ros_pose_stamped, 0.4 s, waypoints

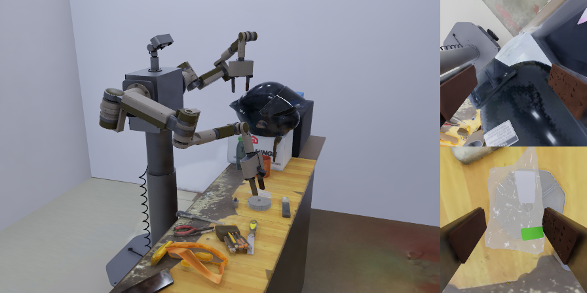R 555 -95 67, 26 -5 -96, -20 -98 0, 64. L 289 470 406, -1 0 -100, 69 72 -1, 84. Camera 935 -1682 872, -32 88 -34, 94 34 0
right_pose: {position: {x: 0.5551, y: -0.0951, z: 0.0668}, orientation: {x: 0.986, y: -0.098, z: 0.134, w: 0.011}}
right_gripper: {position: 0.0643}
left_pose: {position: {x: 0.2889, y: 0.4697, z: 0.4059}, orientation: {x: -0.373, y: -0.928, z: 0.004, w: 0.005}}
left_gripper: {position: 0.0840}

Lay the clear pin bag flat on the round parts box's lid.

right_pose: {position: {x: 0.5570, y: -0.1190, z: 0.0647}, orientation: {x: 0.986, y: -0.103, z: 0.133, w: 0.012}}
right_gripper: {position: 0.0587}
left_pose: {position: {x: 0.2893, y: 0.4697, z: 0.4060}, orientation: {x: -0.372, y: -0.928, z: 0.004, w: 0.005}}
